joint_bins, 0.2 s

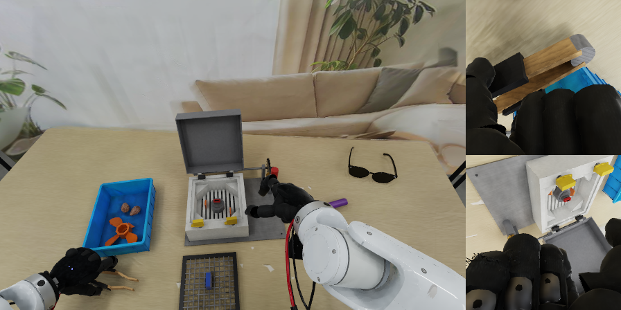R joints -77 -39 43 -131 -14 55 4, 397 -58 211, 22 81 -55, -87 42 27, 50, tips -30 -98 224, -21 -171 201, -1 -115 125, 6 -114 112, 16 -123 108. L joints 128 -30 -84 -100 65 -6 10, 294 361 32, -5 -25 -97, 99 -16 0, 40, tips -15 118 210, 0 166 196, 0 121 121, 2 119 99, 18 123 95. Camera 87 -23 721, 68 5 -74, 1 -100 -5

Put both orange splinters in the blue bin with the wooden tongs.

128 128 128 128 128 128 128 146 128 128 128 128 128 128 128 128 128 128 128 128 128 128 128 150 139 106 112 116 131 123 103 128 128 128 128 128 128 128 128 128 128 128 128 128 128 128
